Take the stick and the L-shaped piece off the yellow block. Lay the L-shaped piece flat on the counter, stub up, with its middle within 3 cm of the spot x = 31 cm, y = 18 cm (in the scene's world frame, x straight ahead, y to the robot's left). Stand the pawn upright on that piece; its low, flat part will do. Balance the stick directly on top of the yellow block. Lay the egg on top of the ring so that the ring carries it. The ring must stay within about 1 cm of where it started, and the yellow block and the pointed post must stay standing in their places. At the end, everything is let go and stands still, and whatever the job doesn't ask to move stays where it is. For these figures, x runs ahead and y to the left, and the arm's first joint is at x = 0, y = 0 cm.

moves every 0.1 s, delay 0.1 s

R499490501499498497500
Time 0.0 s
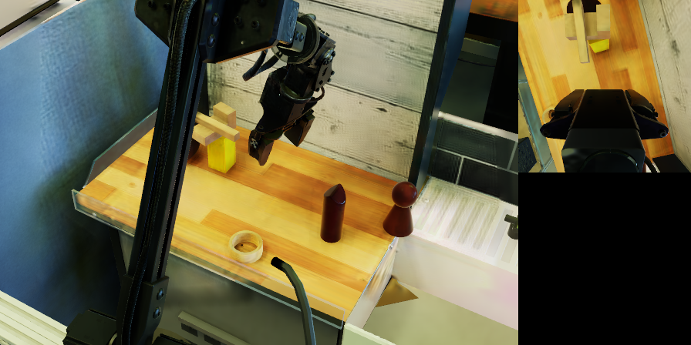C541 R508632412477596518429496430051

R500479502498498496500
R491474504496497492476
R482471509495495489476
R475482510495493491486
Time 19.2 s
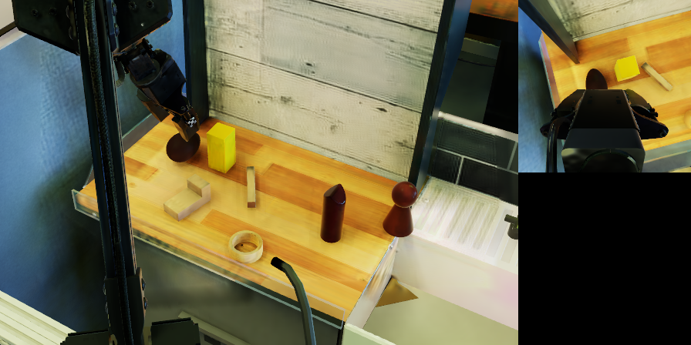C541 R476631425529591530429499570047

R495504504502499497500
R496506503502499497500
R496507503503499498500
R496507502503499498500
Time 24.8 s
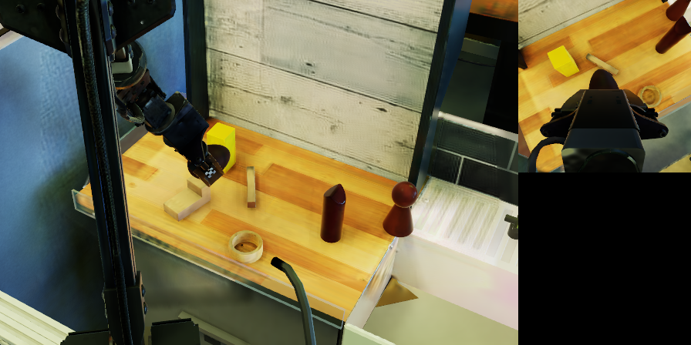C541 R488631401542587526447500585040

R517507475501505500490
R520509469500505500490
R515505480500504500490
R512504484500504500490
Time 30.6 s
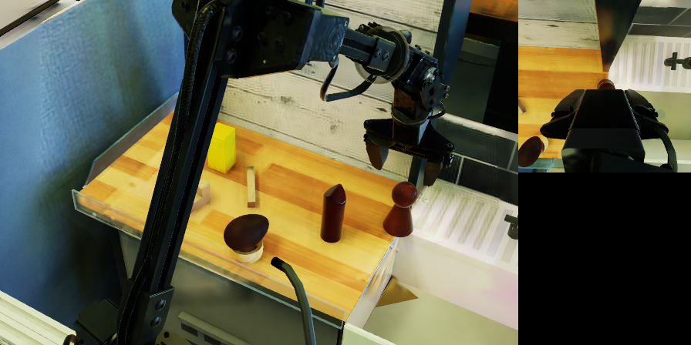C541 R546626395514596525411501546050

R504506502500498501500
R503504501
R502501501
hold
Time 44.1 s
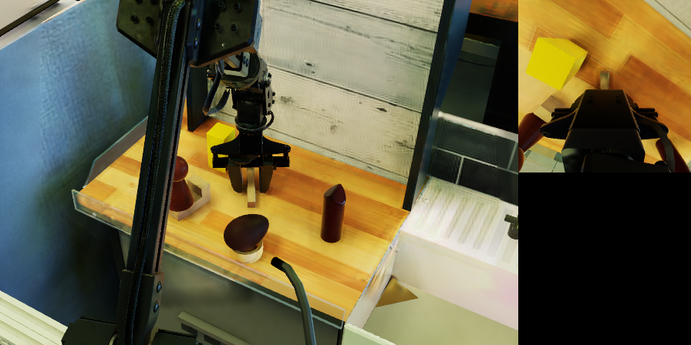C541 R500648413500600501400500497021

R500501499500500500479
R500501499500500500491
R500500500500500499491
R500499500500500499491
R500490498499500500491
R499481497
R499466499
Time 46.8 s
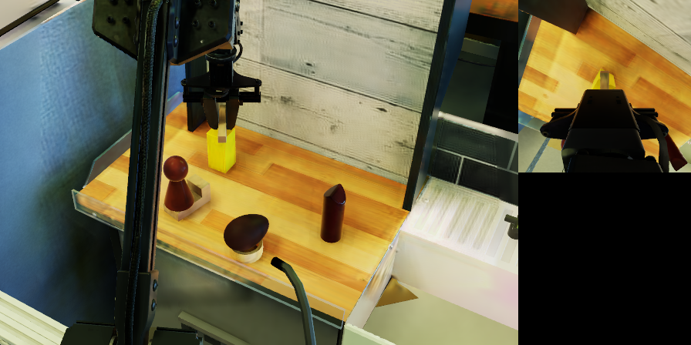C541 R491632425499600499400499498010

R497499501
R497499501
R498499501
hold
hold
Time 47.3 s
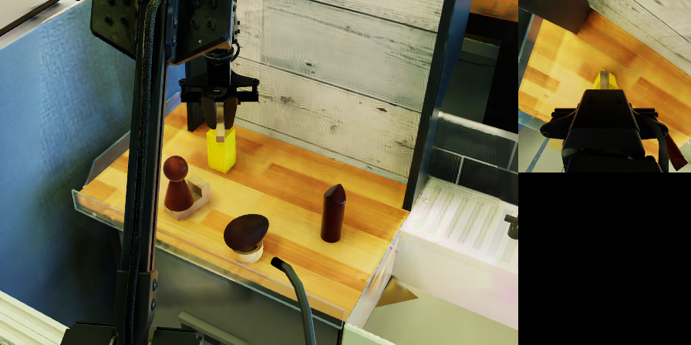C541 R491631425500600499400500498010

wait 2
R500504499
R500506497
R500507497
R500506497
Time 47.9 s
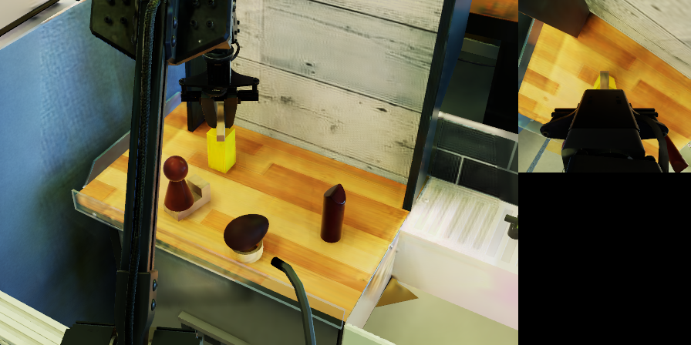C541 R491632426500600501400500498010

R500504498
R500503498
R500503498499500500516
R500503498499500500516
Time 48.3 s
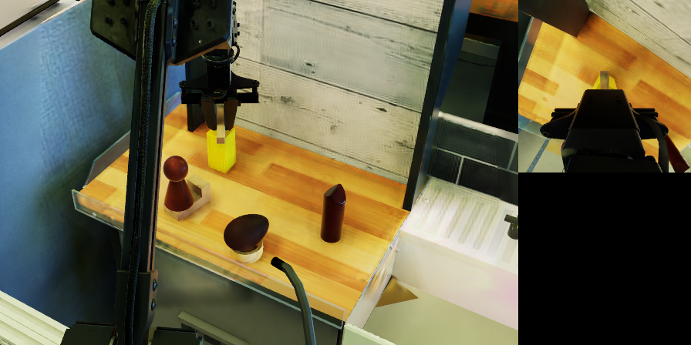C541 R491632426500600501400500498011

R500502498499500500513
hold
hold
hold
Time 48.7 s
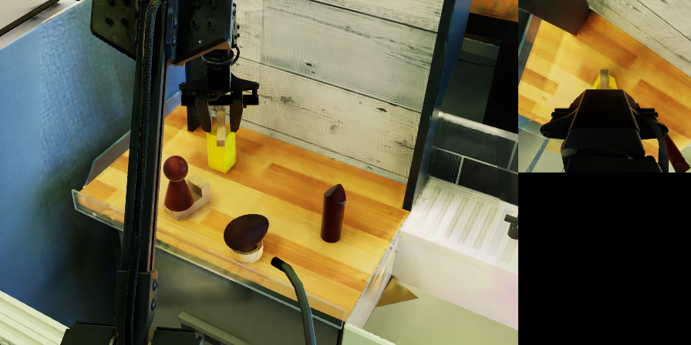C541 R491633425500600501400500498025

hold
R500487500
R499473501
R499467501501500500526
R500465503503500500526
R500476502502500500515
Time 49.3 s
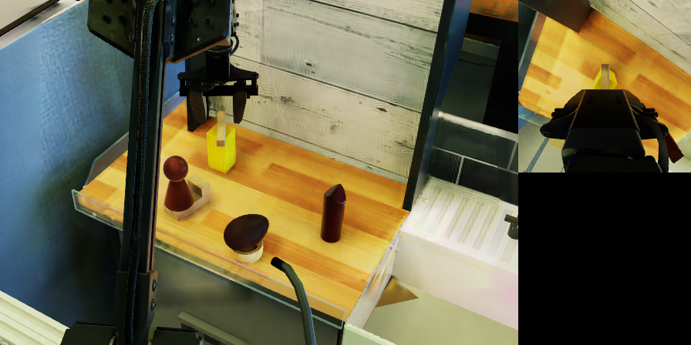C541 R490627425500600499400500498042

R501488502
R501495501
R501496500
R501496500
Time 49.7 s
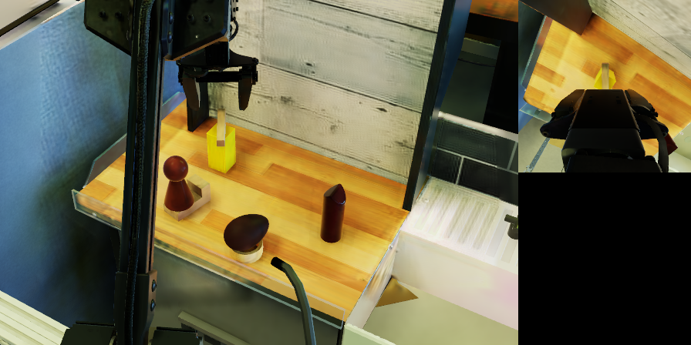C541 R490624425500600500400500498050

R501496500
R501496500
R500497501
R500498501
hold
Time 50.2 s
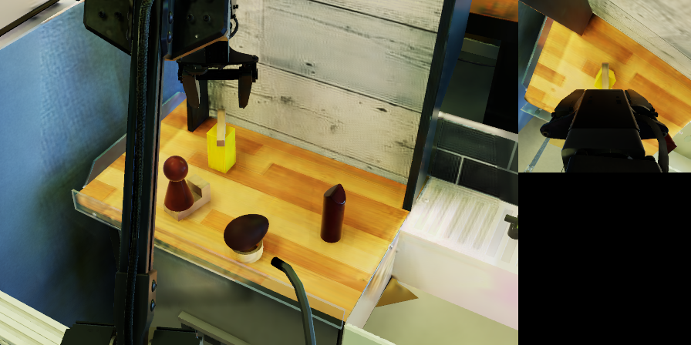C541 R490623425500600500400500498050

hold
hold
hold
hold
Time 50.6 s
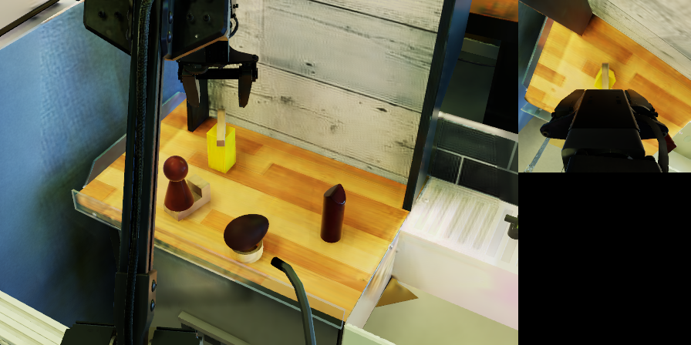C541 R490623425500600500400500498050

hold
hold
hold
hold
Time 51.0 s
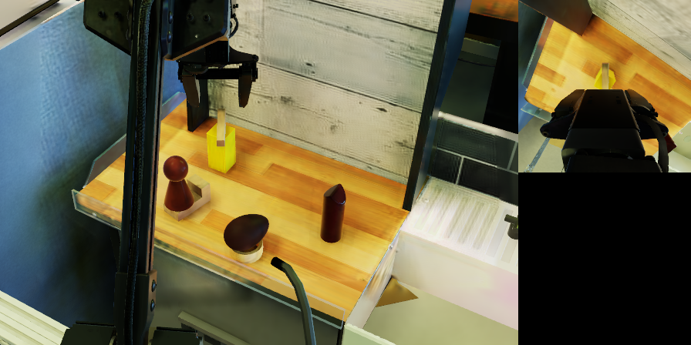C541 R490623425500600500400500498050

hold
hold
hold
hold
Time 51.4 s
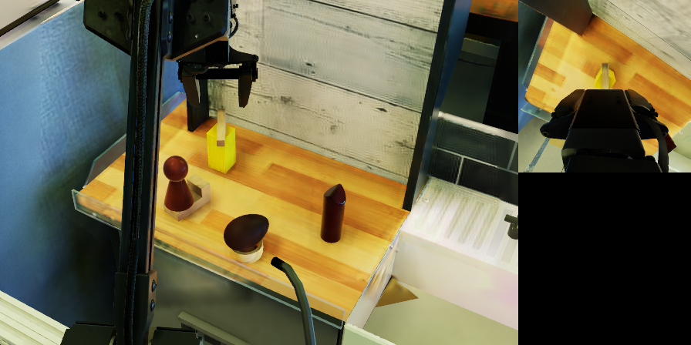C541 R490623425500600500400500498050

done
